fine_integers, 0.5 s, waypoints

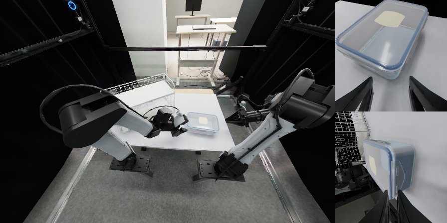R 249 -313 92, 9 85 -53, -6 -52 -85, 14. L 211 -54 57, 31 -80 -52, -93 -36 0, 50. Camera -90 7 570, 63 7 -77, 8 -100 -3
24942,-31308,9202,-21218,1184,-664,1408,21120,-5431,5702,19301,-13180,10857,5027

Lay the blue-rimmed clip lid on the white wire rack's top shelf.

24736,-31149,9167,-21220,1209,-546,1414,21113,-5424,5691,19313,-13180,10843,5006
